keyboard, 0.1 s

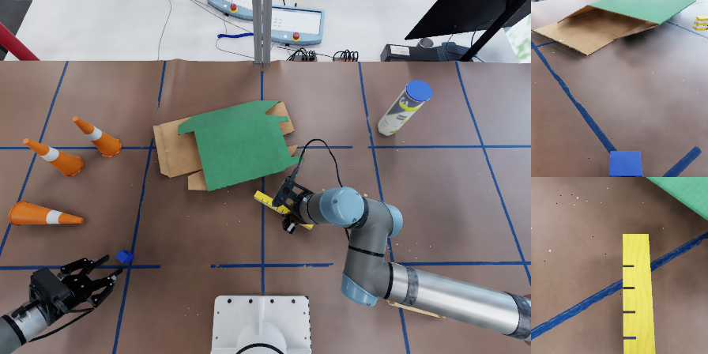R 75 770 170, -28 95 15, 49 1 87, 23. L -427 749 15, 44 67 60, 81 0 -59, 54. Camera 796, 1 94 35, 100 -1 0

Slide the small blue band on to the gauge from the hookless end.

R> x22 L> d2 f4 w3 x1
